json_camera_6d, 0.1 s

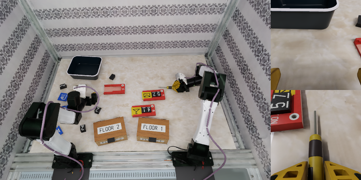R 255 -16 1065, -83 27 49, 6 -83 56, 17. L -302 21 1005, 5 -50 87, 100 3 -4, 93. Camera 893, -3 -56 -83
{"right": {"position": [0.255, -0.016, 1.065], "rotation": [-0.551, -0.494, -0.672, 0.062, -0.828, 0.558], "gripper": 0.017}, "left": {"position": [-0.302, 0.021, 1.005], "rotation": [0.003, -0.868, -0.496, 0.999, 0.025, -0.039], "gripper": 0.093}}

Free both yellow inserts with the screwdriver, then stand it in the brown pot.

{"right": {"position": [0.255, -0.024, 1.045], "rotation": [-0.558, -0.506, -0.657, 0.058, -0.814, 0.578], "gripper": 0.002}, "left": {"position": [-0.302, 0.021, 1.005], "rotation": [0.003, -0.868, -0.497, 0.999, 0.025, -0.039], "gripper": 0.093}}
